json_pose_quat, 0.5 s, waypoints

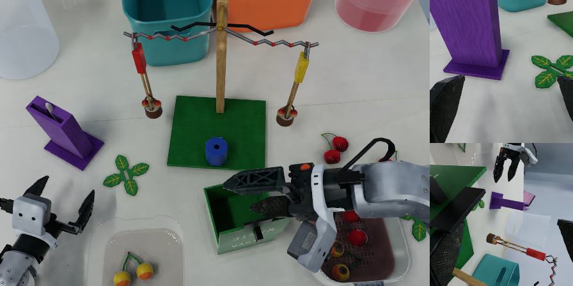R 236 -86 216, 16 87 -46, 9 46 89, 82. L 332 204 56, 91 -33 -23, -36 -93 -9, 82. Camera 80 -32 682, 45 -4 -89, -9 -100 0
{"right": {"position": [0.236, -0.086, 0.216], "rotation": [0.048, 0.080, 0.852, 0.515], "gripper": 0.082}, "left": {"position": [0.332, 0.204, 0.056], "rotation": [0.079, 0.767, -0.169, 0.614], "gripper": 0.082}}

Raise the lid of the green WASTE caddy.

{"right": {"position": [0.222, -0.088, 0.214], "rotation": [0.048, 0.087, 0.863, 0.496]}}
